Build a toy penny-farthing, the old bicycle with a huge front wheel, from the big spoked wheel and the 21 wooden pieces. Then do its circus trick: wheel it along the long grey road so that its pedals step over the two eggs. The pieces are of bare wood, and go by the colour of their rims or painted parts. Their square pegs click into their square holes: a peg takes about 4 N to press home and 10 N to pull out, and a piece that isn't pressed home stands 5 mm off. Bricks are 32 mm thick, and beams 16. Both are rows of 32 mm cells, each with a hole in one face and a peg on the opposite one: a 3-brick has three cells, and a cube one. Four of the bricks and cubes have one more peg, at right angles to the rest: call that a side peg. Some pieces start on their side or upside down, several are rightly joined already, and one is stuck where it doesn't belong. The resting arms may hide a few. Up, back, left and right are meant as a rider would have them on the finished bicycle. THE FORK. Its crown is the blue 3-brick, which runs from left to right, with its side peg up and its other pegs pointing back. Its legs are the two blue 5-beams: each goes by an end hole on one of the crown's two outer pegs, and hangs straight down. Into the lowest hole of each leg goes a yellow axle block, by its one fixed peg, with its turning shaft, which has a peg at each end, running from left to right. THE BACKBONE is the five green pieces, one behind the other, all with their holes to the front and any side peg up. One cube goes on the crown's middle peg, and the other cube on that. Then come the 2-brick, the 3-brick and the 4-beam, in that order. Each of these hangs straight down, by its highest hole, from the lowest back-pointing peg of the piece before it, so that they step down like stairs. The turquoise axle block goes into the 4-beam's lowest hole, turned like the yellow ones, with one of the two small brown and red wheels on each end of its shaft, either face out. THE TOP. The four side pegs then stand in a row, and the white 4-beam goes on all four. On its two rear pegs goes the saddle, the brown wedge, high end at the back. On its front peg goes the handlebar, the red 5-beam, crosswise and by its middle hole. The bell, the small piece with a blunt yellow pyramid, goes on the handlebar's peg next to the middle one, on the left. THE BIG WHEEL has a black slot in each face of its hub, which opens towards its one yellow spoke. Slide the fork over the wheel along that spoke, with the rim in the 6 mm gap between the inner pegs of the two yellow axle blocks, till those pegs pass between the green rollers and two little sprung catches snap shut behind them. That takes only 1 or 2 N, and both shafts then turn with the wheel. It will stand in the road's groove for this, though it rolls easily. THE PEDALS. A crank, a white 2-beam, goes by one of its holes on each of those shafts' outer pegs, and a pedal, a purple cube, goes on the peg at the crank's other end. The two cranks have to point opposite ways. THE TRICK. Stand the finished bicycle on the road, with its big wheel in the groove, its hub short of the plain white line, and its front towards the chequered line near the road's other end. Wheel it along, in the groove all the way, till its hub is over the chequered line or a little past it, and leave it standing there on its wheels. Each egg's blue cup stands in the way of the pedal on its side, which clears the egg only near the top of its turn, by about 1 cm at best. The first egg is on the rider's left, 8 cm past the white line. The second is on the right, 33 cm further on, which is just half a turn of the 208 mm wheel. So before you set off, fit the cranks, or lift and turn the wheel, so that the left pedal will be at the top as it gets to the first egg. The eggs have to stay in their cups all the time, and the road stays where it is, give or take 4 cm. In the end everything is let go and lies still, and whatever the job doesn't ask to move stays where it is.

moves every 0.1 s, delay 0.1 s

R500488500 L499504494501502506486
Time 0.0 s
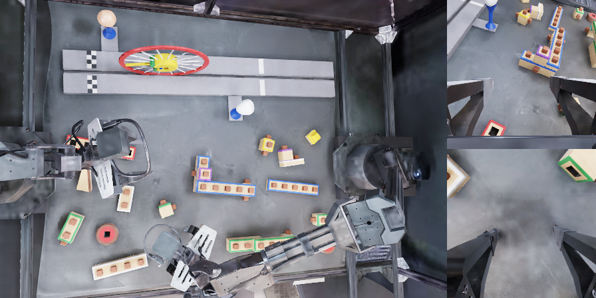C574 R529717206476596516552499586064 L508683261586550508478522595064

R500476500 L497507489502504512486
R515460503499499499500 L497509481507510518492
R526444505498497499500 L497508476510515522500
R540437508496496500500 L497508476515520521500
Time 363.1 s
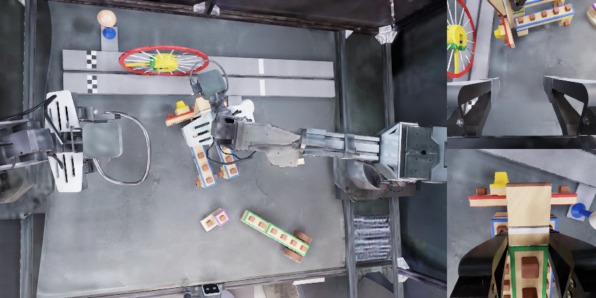C574 R541692282494596526594497533030 L489658268558580514488491599049

R497521502499504501490 L504499501
R499511501 L504499501
R501506501 L504500501
R502501501 L503500501
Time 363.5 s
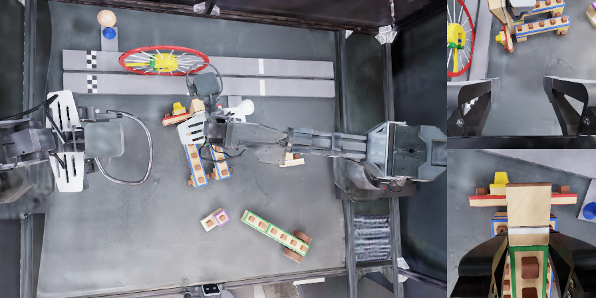C574 R539698282494597525596498529030 L489658267557581514488492599049

R502500501 L502499501
hold
R502500501
R501501502
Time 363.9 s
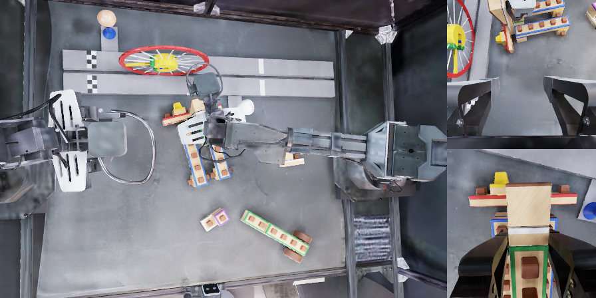C574 R539698282494597525596498528030 L490658268557581514488492599049

R501501502
R501500501
R501499501500500500514
R501500501500500500513
R501499501500500500511
hold
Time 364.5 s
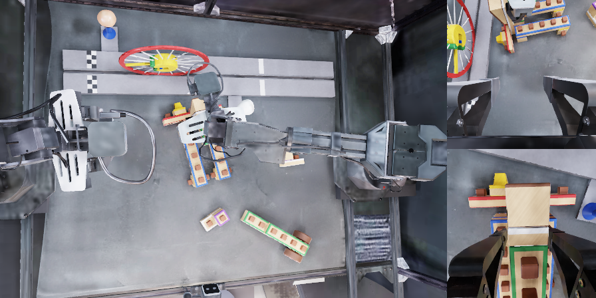C574 R540699283495597525596498528041 L490658268557581514488491599049

R500486496
R501473493
R503450488499495501508
R503432484498489502508
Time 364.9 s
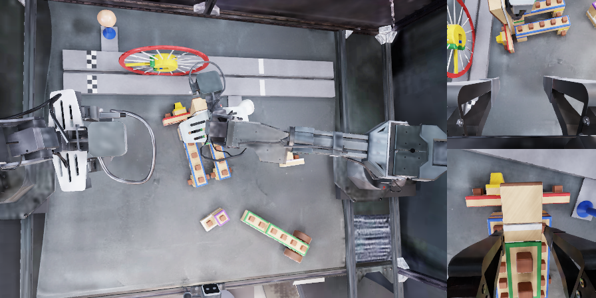C574 R541695283497597525596496527044 L490658268557581514488491599049

R509437485496476499500
R515451488495466497500
R524469492494462495500
R531482495493463493500
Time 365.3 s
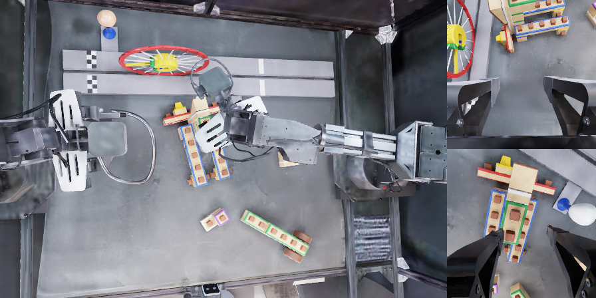C574 R546677279494598519582494557049 L490658268557581514488491599049

R537492498492464492500
R540496497491463492500
R540497496490463494500
R540498496489463495500
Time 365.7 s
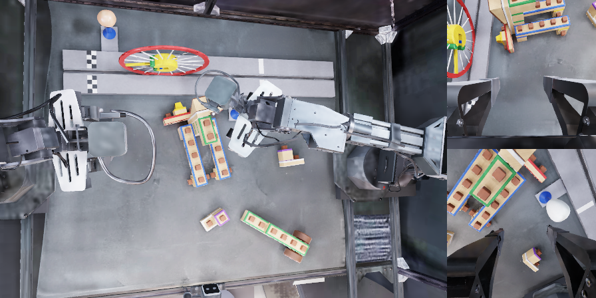C574 R559675279499600508544493589049 L490658268557581514488491599049

R541498496488463496500
R542499496487463497500
R542499494486463500500
R543499494485464502500
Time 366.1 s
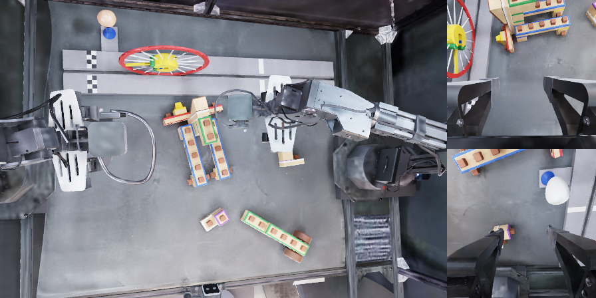C574 R574674279504600495496505600049 L490658268557581514488491599049

R543499495485465505500
R543500494484465506500
R540504494483466508500
R537508493482468508500
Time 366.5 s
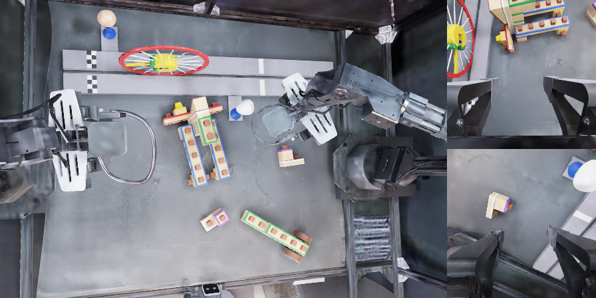C574 R590673279505598480451520585049 L490658268557581514488491599049

R526519493479468508500
R516529493477469507500
R509537493474470508500
R505543493472471508500
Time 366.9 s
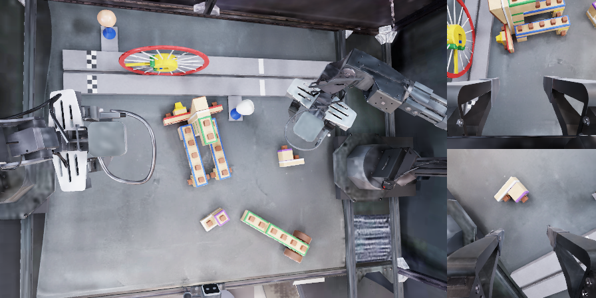C574 R599679279508591460419529550049 L490658268557581514488491599049

R503543493470474511500
R503544492469476513500
R503542492469480516500
R503541493469483518500
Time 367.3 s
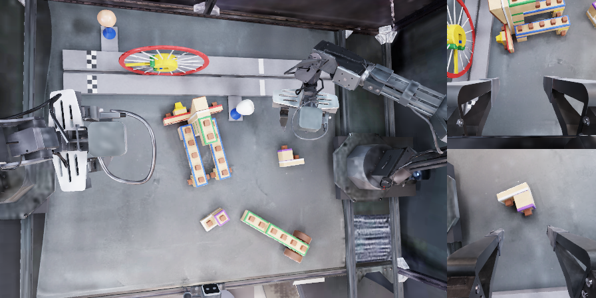C574 R601694278515576436404525508049 L490658268557581514488491599049

R503537491472488518500
R503533490475492517500
R502525484483496510500
R503519480489499504500
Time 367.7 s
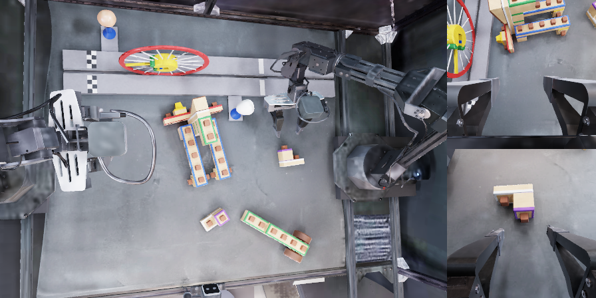C574 R602705277513558420401505487049 L490658268557581514488491599049

R501511483494500501500
R500506488496500500500
R500503491496500500500
R500502491496499499500
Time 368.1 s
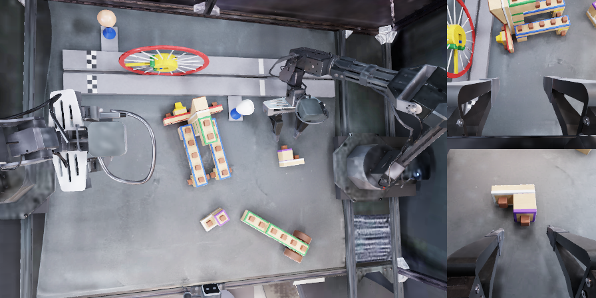C574 R603710274511554416401499487049 L490658268557581514488491599049

R500502492497500499500
R500501492497500499500
R500501494
R500501496
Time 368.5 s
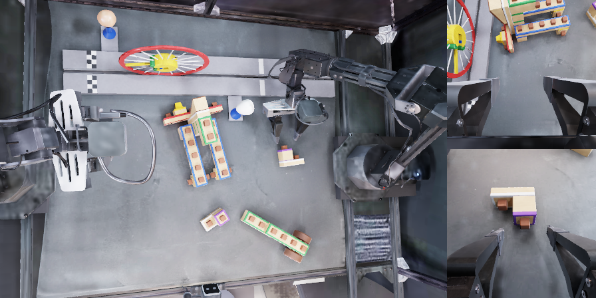C574 R603710273511552415401500487049 L490658268557581514488491599049

R500500498
hold
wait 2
R501505491499500500500
R502510482
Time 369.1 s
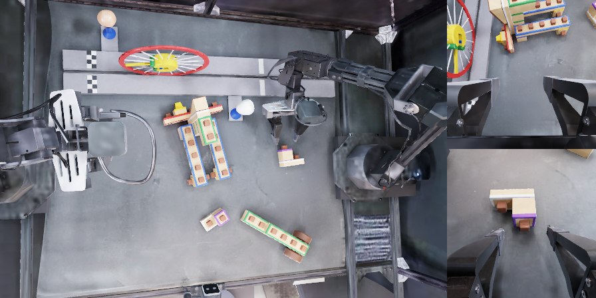C574 R603710272511551415401500487049 L490658268557581514488491599049

R502513478
R502513479500499500500
R502508488
R501504495
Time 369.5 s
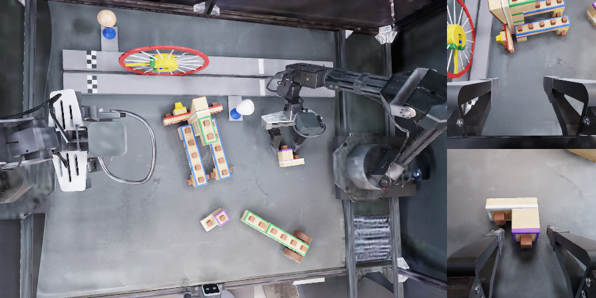C574 R604714265512550414401500486049 L490658268557581514488491599049

hold
hold
R500500500500500500460
R500500501500501500460
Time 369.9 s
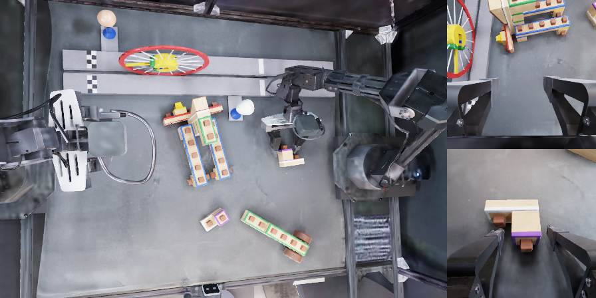C574 R604714264512550414401500486043 L490658268557581514488491599049

R500500501500501500465
R500500500500500500471
R500500500500500500471
R500500501500500500471
